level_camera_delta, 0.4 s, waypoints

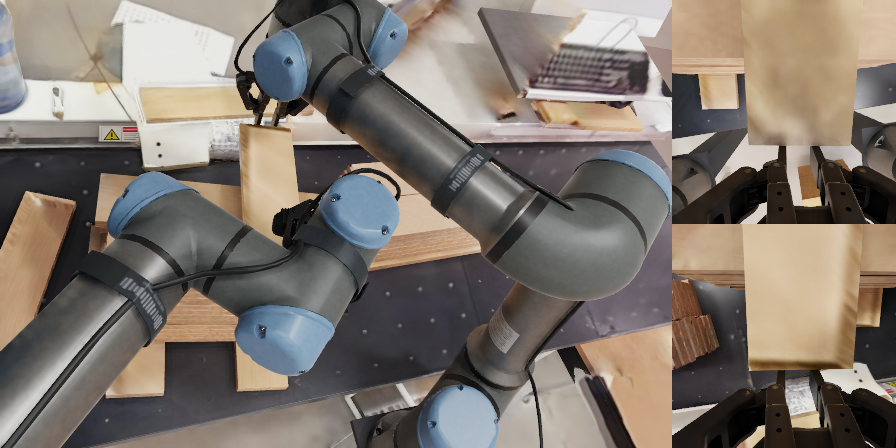R 111 713 707, 1 100 -5, -99 0 -14, 24. L 161 714 332, 0 100 5, 99 0 14, 23. Camera 1007, 26 78 57, 95 -32 0

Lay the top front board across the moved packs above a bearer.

R529527498499499500499 L533526507501498500499
